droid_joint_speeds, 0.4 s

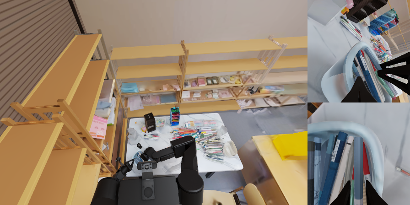R joints -58 16 100 -117 -57 -59 66, 317 37 129, 26 26 -93, 71 -71 0, 20. L joints -26 -4 4 120 60 -4 -44, 288 135 127, 76 -57 -31, -11 -59 80, 0. Camera -125 -39 1252, 67 -2 -74, -7 -100 -3

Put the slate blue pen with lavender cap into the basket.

[-0.17, 0.11, -0.18, 0.04, -0.22, 0.39, 0.05, 0.81, 0.00, 0.00, 0.00, 0.00, 0.00, 0.00, 0.00, 1.00]
